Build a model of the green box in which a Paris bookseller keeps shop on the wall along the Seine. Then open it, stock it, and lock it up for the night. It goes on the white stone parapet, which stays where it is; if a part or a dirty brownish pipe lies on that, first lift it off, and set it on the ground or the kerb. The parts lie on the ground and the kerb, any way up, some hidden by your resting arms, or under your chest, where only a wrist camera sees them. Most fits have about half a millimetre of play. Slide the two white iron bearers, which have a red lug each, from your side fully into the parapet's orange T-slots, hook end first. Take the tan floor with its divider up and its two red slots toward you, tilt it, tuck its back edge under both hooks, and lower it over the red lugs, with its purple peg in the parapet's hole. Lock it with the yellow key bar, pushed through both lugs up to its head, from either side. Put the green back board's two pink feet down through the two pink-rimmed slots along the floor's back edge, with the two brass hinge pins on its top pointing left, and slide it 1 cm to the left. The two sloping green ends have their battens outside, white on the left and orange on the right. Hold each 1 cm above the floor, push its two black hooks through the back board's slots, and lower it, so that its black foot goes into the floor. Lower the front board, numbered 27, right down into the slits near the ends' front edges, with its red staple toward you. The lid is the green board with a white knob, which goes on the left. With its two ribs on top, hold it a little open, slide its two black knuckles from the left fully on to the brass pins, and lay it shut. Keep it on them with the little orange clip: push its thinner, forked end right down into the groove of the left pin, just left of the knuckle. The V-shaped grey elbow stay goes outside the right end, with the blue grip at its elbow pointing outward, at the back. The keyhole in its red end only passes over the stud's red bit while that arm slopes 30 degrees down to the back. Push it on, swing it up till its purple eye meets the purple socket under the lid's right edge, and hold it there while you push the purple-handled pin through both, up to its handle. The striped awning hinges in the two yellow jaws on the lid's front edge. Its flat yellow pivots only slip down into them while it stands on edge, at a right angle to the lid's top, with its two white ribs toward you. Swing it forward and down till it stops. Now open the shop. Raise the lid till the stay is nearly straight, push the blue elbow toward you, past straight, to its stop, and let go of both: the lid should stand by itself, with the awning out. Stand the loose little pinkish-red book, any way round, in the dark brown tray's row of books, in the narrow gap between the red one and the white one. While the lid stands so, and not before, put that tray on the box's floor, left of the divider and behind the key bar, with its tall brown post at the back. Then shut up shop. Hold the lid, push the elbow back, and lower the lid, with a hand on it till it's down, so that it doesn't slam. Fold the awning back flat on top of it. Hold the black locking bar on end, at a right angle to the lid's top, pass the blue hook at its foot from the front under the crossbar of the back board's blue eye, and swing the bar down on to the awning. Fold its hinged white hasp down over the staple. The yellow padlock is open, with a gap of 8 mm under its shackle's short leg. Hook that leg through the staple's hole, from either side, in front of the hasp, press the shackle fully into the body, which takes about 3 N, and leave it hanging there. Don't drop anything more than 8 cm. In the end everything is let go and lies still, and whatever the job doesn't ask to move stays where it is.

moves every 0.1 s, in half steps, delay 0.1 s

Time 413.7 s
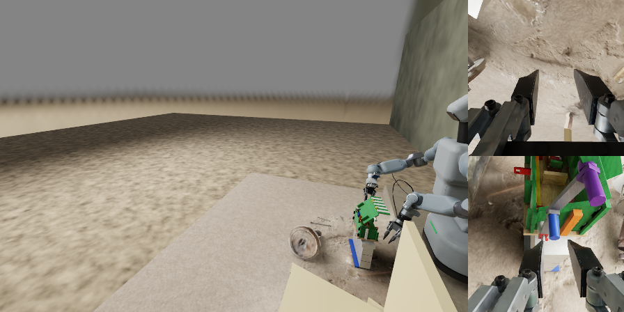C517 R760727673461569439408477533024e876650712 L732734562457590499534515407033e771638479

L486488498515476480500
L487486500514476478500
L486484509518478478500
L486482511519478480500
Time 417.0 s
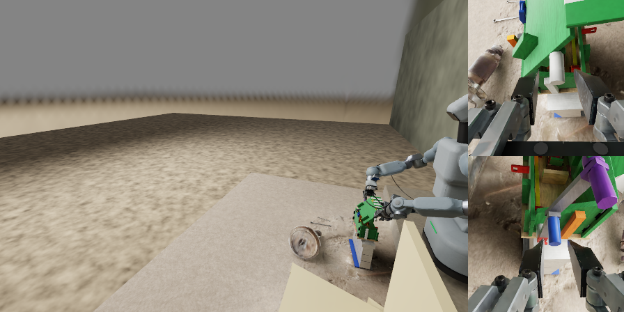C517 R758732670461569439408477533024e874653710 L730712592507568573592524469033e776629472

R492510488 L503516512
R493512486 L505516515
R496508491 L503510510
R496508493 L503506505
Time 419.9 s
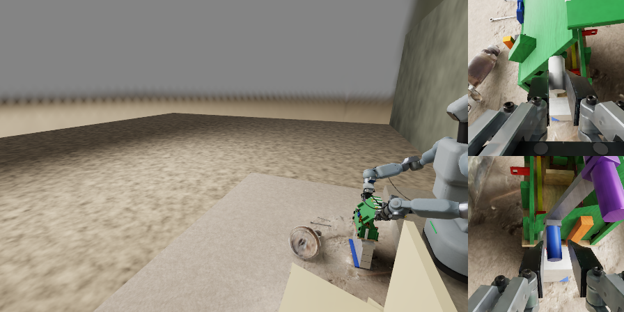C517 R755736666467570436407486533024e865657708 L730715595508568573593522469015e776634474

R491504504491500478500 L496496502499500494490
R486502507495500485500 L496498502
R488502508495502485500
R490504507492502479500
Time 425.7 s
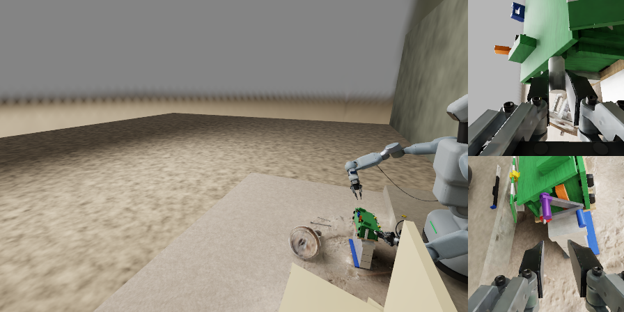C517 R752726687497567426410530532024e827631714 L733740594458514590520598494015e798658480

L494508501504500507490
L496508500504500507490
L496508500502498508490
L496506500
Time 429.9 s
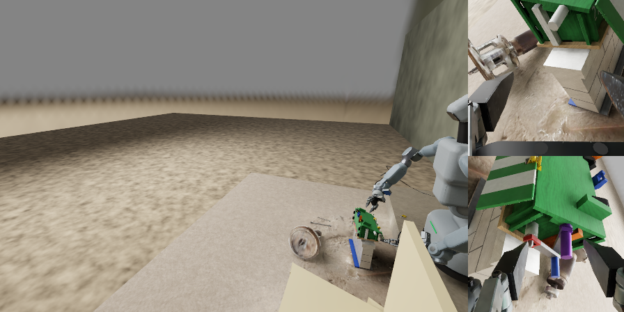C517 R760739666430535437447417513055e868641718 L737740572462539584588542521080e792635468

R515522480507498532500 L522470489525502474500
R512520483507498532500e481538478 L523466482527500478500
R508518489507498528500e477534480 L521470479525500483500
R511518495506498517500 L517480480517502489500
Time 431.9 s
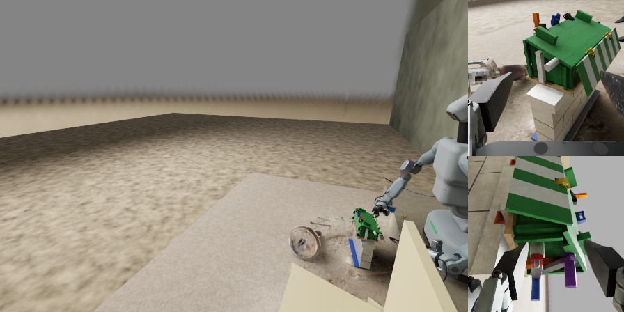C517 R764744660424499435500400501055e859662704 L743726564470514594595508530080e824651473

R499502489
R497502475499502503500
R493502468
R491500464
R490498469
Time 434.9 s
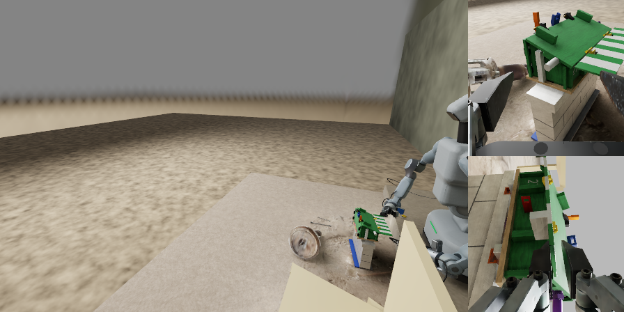C517 R772740647423498436501400501012e868659706 L743726564470514594595508529080e824651473

hold
hold
hold
R501496502495500485500
R501492502490500469500
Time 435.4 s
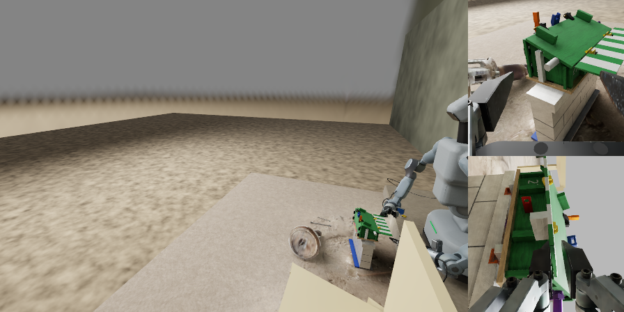C517 R773741647423500436499400502012e869658707 L743726564470514594595508529080e824651473

R497478499488498466500
R493474495487498469500
R491474495487500469500
R494476496489500468500
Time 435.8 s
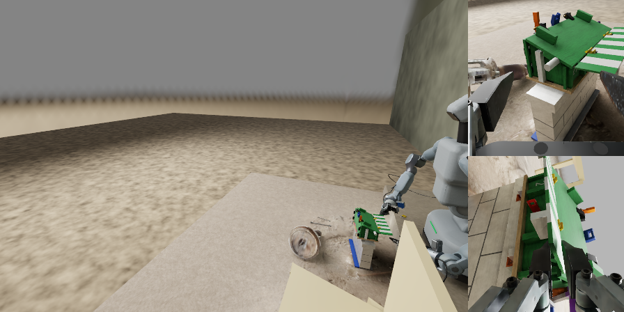C517 R773739648425514436473404510012e872650713 L743726564470514594595508529080e824651473

R492476497487498469500
R489476496487498469500
R488478499489500468500
R488476499489500468500
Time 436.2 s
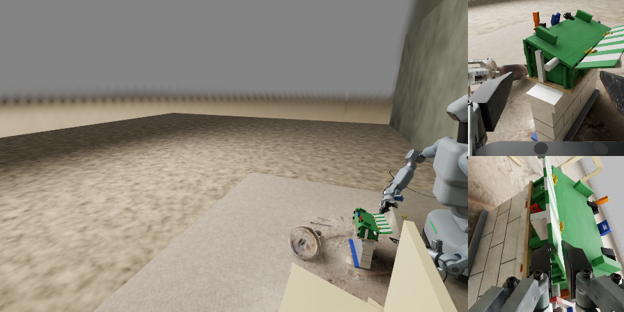C517 R772737648430527434450416518012e874642717 L743726564470514594595508529080e824651473

R487478500489498468500
R487480500488498470500
R486482503488498470500
R488486503489498468500
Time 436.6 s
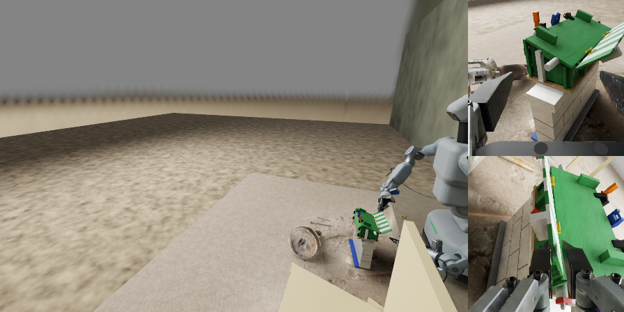C517 R770734648440539430428435526012e872636720 L743726564470514594595508529080e824651473

R485484505490500467500
R482486504490500467500
R482488504489498468500
R483492506490498469500
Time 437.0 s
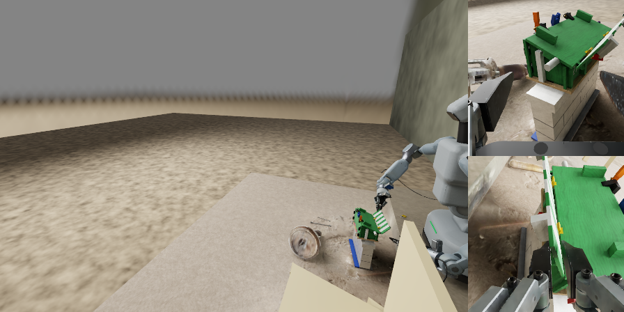C517 R768732649450546427416456530012e868633721 L743726564470514594595508529080e824651473

R481494511491500469500
R480496510490500467500
R480496510490500467500
R481498511490500467500
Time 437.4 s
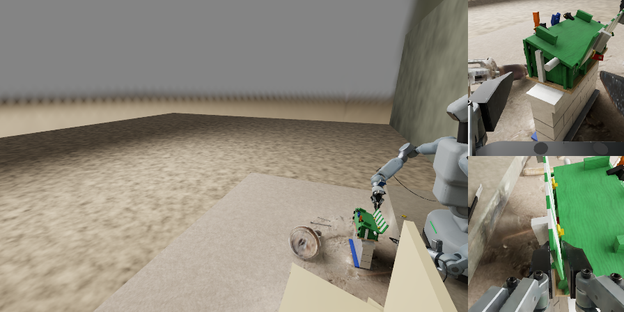C517 R766731649463551422407481532012e860633722 L743726564470514594595508529080e824651473

R481500511490500467500
R479502512490500467500
R479502512490500467500
R480504514490500467500
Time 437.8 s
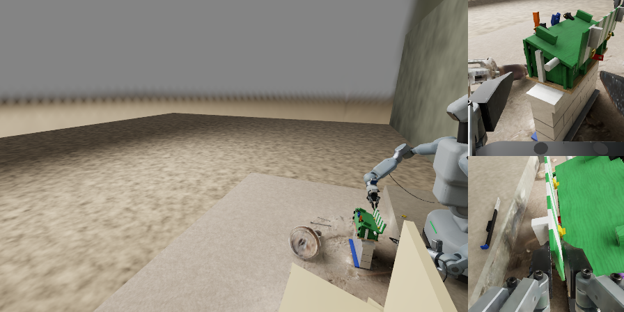C517 R763730650476552418406508532012e850635720 L743726564470514594595508529080e824651473

R480504514490500467500
R480506514490502467500
R480506514490502467500
R482508513490502467500
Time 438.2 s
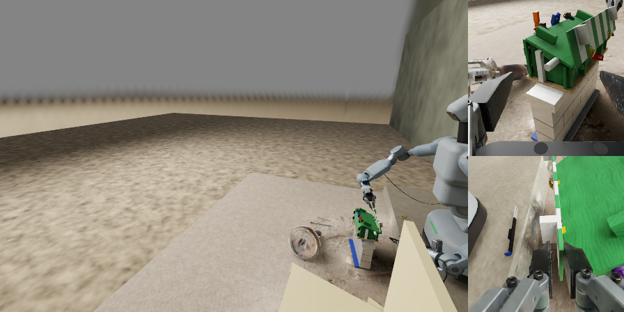C517 R761731651490549413411534530012e839638716 L743726564470514594595508529080e824651473

R484508512495502480500
R486508511495502480500
R489508510492500470500
R489508505495500480500e449508469
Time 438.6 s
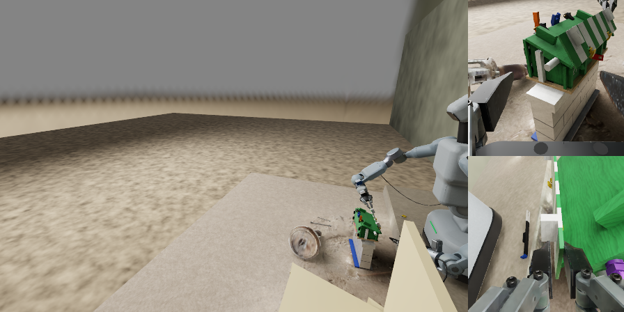C517 R758731652499544410419552527012e830641710 L743726564470514594595508529080e824651473

R493508508499502494500e480496490
R503506510
hold
hold
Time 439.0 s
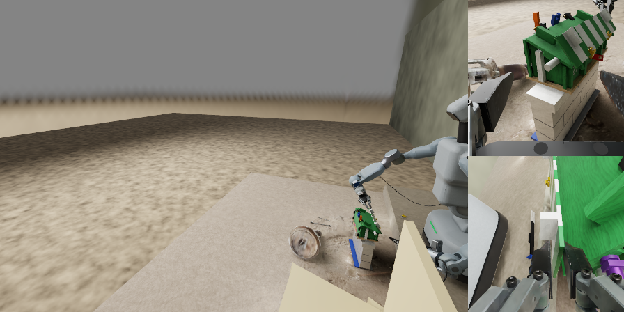C517 R758733653501543410422557527012e824643707 L743726564470514594595508529080e824651473

hold
R498498501500500500532
R498498501500500500532
R498500501500500500523
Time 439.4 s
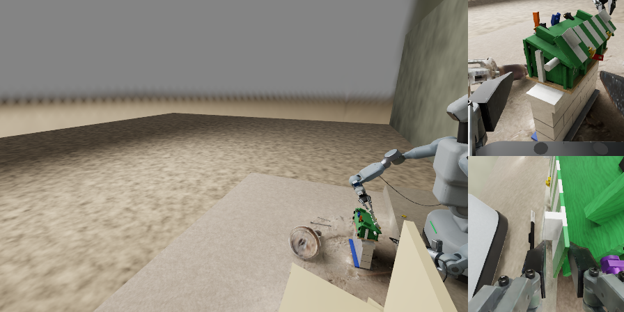C517 R757732653501543410422557526029e824643707 L743726564470514594595508529080e824651473

R500500500500500500506
hold
hold
hold
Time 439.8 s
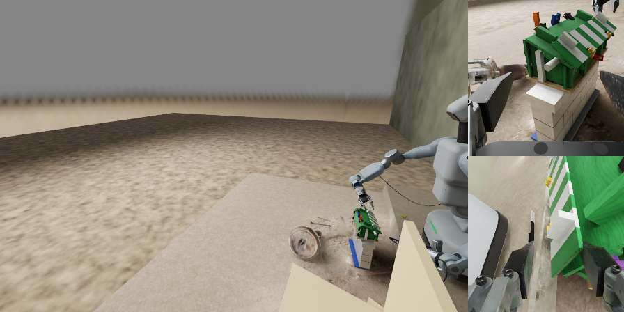C517 R757732653501543410422557526043e824643707 L743726564470514594595508529080e824651473

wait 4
R503500512 L521522498490508498465
R507500523 L543546497479518499465
R504500522 L533532499486512498475e518508509
R504502522 L532528502488510497493e528516515
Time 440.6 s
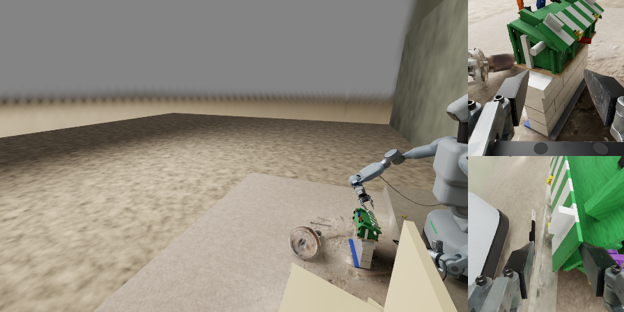C517 R758732655501543410422557526043e824643707 L748732563477523595597509522049e823650472

R507500523 L540538500484514499500
R506502522 L533534499485514501500
R505502520 L538536499486514498500
R506502522e493488504 L547544501483516497500e515510508
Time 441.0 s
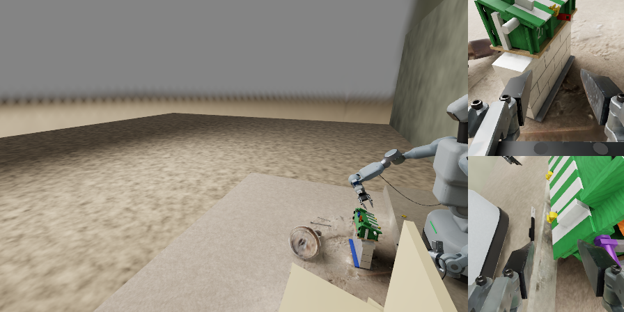C517 R759732659501543410422557526043e824642708 L757741563487535593599510510046e827652474

R507502523 L545542500484514499500e520512513
R511504528505504506500 L538536504487512500500
R515504531506510513500 L542544500484514499500
R517498525503512514500 L544542503484514499500
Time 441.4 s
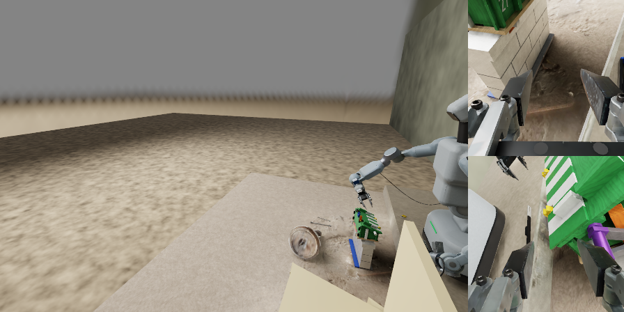C517 R760733664496544410421553530043e826638710 L766750562496545589600510500046e828653475

R519496522502512517500 L544542503484514499500
R521494525503516521500 L546544504484516499500
R523496524502514517500 L541538502486514498500
R530496521502514517500 L540538505484516499500
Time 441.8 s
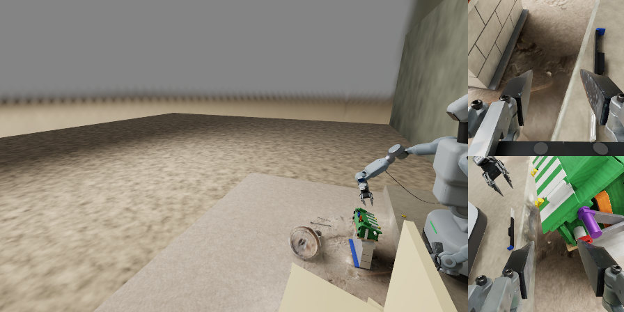C517 R764732671481546413418542540043e839634718 L775759561506556582599508488046e828653475

R530496525503516521500 L546544502479518499500
R532498524503512514500 L534530506487514500500
R531498523502514517500 L533530504486514498500
R531496527503518525500 L538540499479518499500
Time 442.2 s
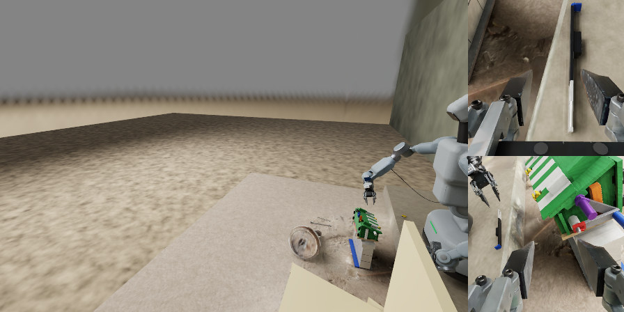C517 R769732676466544417418530550043e852631722 L783768561515566573597504476046e826654476

R533502522503512514500 L527522505488514499500
R528498515503512514500 L509502509
R520494519503516521500
R529502519502512513500e556506497
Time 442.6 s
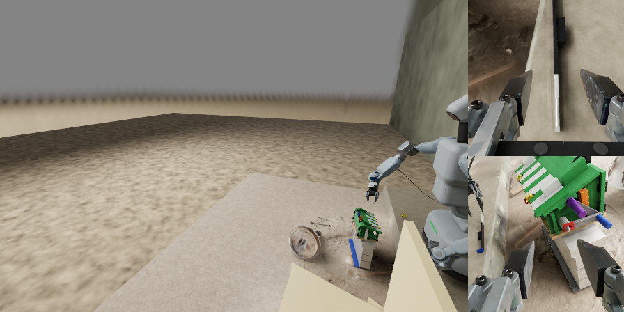C517 R774731682450540423421516559043e863629723 L787772561520571567595502469046e825656476

R521500512503512514500e552512492
R511494513503516521500
R520500513502514517500
R512500505502516519500
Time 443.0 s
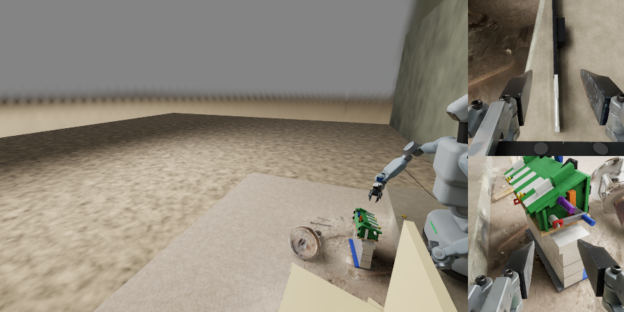C517 R778731686438535430426505567043e874630722 L787772561520571567595502469046e825656476

R505498506505520524500
R501496497503518521500
R490494498501518520500e574556455
R488494497501516515500
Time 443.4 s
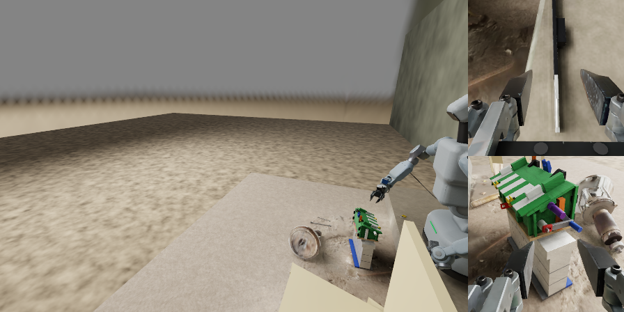C517 R779730686425527439435491576043e886638716 L787772561521571567595502469046e825656476

R487496495500514513500
R494496496499506507500e527528473
hold
R500500504
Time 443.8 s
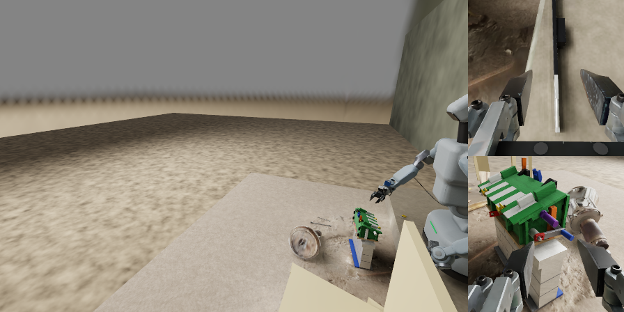C517 R777730685421522443440488579043e892644711 L787772561521571567595502469046e825656476

hold
hold
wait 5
L505518515500500500477
L510532529497498499477
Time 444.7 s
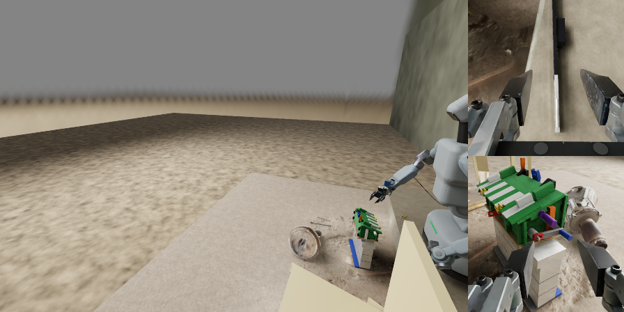C517 R777730685420522444440488579043e893644711 L787773561521571567595502469042e825656477

L513536531499498498484
L510528524
L504520513
L505516511
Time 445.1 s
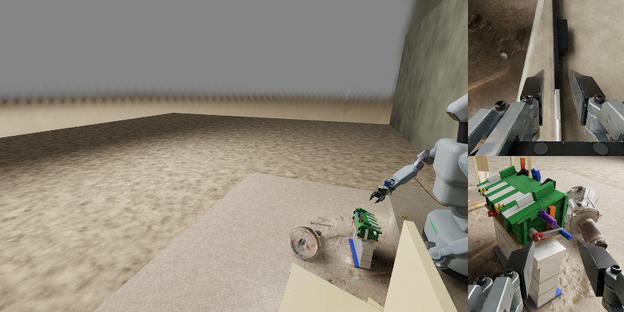C517 R777730685420522444440488579043e893644711 L790778567521572567595501469023e825661481

L505516511
L505514511
L502510508
L503510505
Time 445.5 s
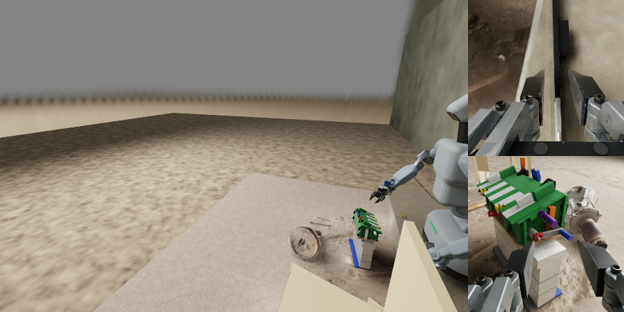C517 R777730685420522444440488579043e893644711 L790781569521572567595501469023e825663483

L504512507
L504514509
L503512510
L503506505
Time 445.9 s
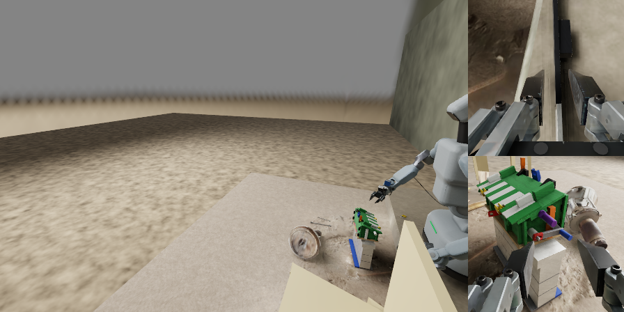C517 R777730685420522444440488579043e893644711 L791783571521572566595501469023e825665484

hold
hold
hold
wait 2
L502502499500498500477
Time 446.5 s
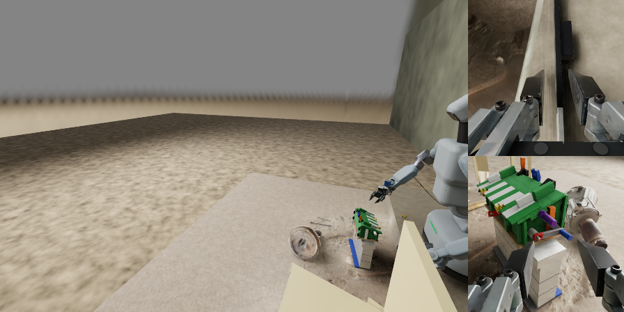C517 R777730685420522444440488579043e893644711 L791783571521572567595501469023e825665485

L500502500500498500477
L499500498500500500487
hold
hold
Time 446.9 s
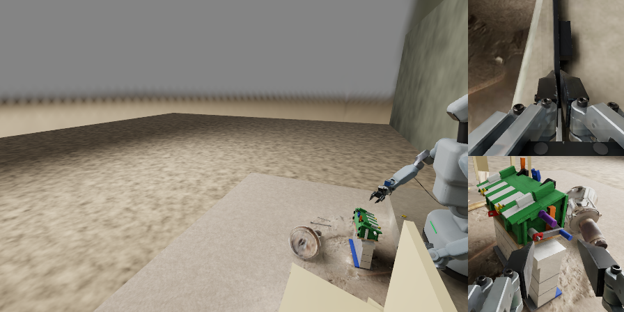C517 R777730685420522444440488579043e893644711 L791783571520572567595501470005e826665485

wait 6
L500470500
L500442500
L495430513500490491496
L492434524498482481496
L486440527498476479496
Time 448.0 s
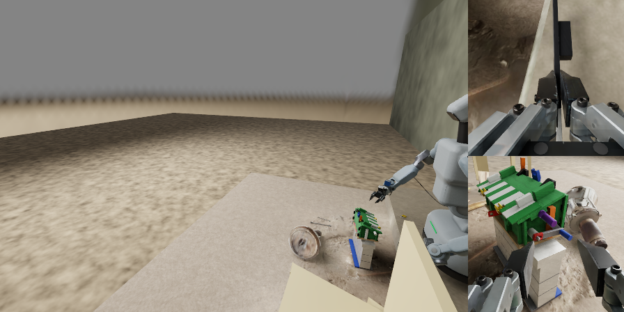C517 R777730685420522444440488579043e893644711 L790774571521572567597495475005e827661481

L483442528499474476496
L487444528498474474496
L486444531497474475496
L486444531497474475496
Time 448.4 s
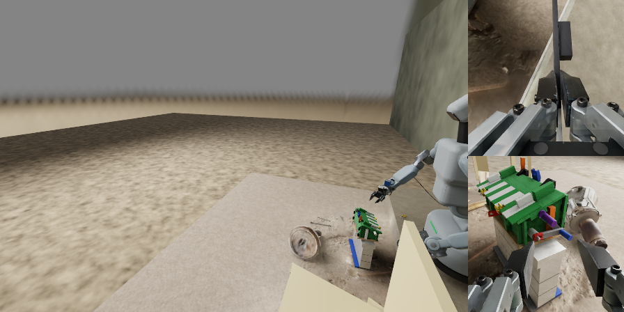C517 R777730685420522444440488579043e893644711 L787763576521570569597477494005e829660480

L486444531498474474496
L486446531498472474496
L486448531498472474496
L485448534499474476496
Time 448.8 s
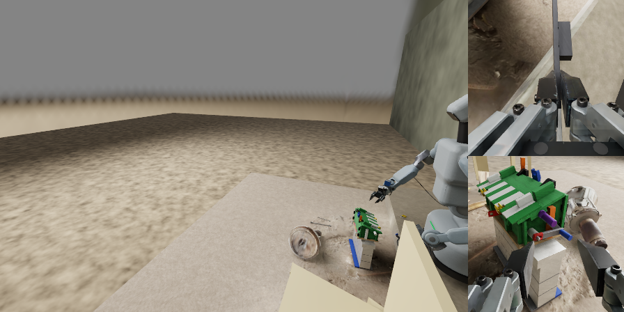C517 R777730685420522444440488579043e893644711 L784752581520568571589458515005e832660482

L484448532498474477496
L484450535497472475496
L484450535498472474496e487494491
L482450536499474476496e420450437
